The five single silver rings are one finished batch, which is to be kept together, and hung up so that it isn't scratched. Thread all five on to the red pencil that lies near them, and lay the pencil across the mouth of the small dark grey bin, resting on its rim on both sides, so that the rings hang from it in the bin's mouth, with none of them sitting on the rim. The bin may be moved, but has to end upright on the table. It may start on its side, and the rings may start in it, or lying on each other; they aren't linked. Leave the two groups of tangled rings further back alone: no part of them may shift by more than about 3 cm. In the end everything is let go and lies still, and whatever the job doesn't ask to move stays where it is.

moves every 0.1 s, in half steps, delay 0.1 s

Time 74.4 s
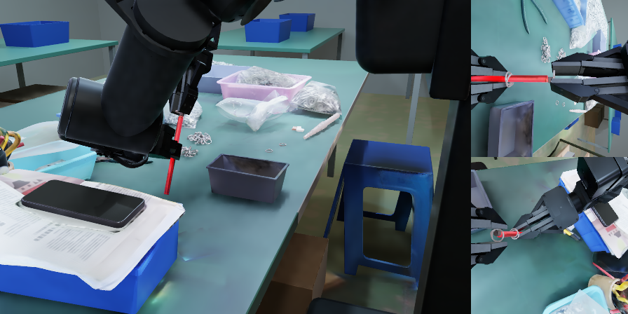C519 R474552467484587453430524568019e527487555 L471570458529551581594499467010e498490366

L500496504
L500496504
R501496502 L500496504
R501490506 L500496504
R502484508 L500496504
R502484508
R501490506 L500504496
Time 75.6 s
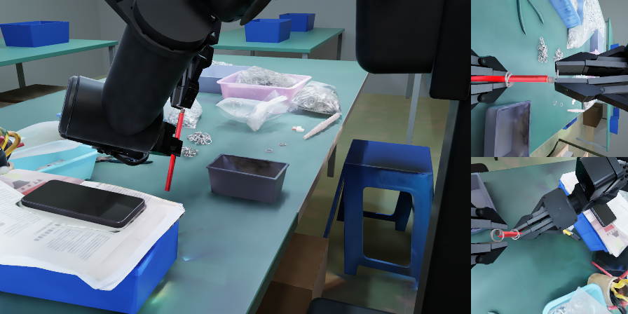C519 R474550469484587453430524568019e528486556 L471569459529550582594500466010e498489366

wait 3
R502502499
R505506497
R502510495
R501514493
R500514491
R501514493
R500512491
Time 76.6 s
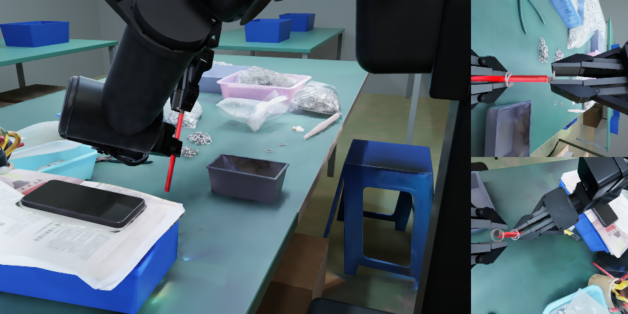C519 R474552468484587453430523568019e527487555 L471570459529550581594499466010e498489366

R500514491
R500514491
R500500500 L503496505
R500500500 L501494506
L501494506
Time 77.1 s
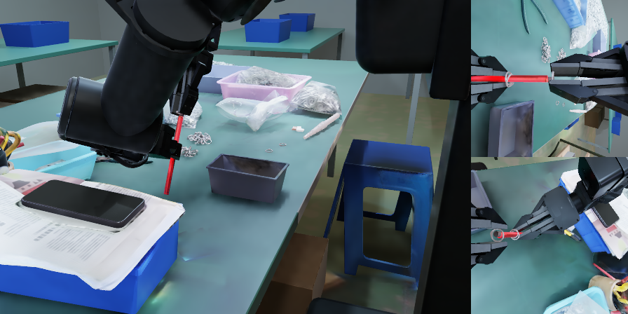C519 R474553467484587453430524568019e527488555 L471570458529550581594499466010e498489366

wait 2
R499496503
R501488506
R502484508
R502484508
R501490506
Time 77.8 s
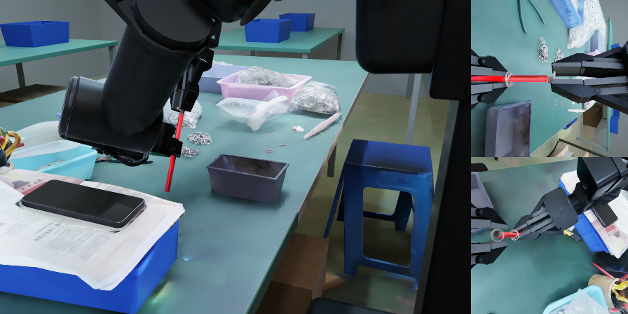C519 R474551468484587453430524568019e527487556 L471570459530550582594500466010e498490366

R500496504
R501498502
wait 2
R504502498
R505504497
R504508495
R502512495
